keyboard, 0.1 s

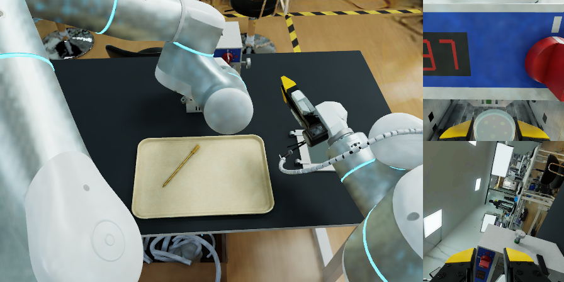R 197 640 694, -38 -16 91, 18 95 24, 32. L 15 715 809, -6 44 90, 100 0 7, 46. Camera 857, 1 79 62, 100 -1 0

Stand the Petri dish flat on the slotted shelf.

R> x1 L> x46
